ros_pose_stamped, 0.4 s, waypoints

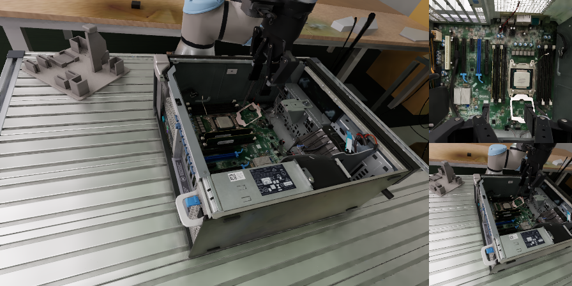R 378 17 197, 1 1 -100, -100 1 -1, 51. Camera 747 -278 470, -58 36 -73, 32 93 20
pose: {position: {x: 0.3783, y: 0.0172, z: 0.1970}, orientation: {x: -0.704, y: 0.710, z: -0.002, w: 0.006}}
gripper: {position: 0.0507}

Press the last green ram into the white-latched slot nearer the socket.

pose: {position: {x: 0.3707, y: 0.0385, z: 0.2191}, orientation: {x: -0.704, y: 0.710, z: -0.002, w: 0.006}}
gripper: {position: 0.0604}
